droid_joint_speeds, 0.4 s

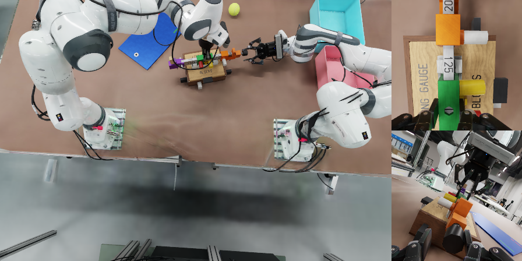R joints -69 86 61 -132 3 136 -146, 394 -223 102, -27 96 -4, 86 26 45, 47. L joints -63 25 7 -105 -5 128 22, 347 -8 132, 0 1 -100, -97 -25 0, 29. Camera -246 9 1035, 22 1 -98, 6 -100 0

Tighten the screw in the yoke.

[0.02, -0.05, 0.00, -0.01, 0.08, 0.01, -0.06, 0.46, 0.00, 0.00, 0.00, 0.00, 0.00, 0.00, 0.00, 1.00]
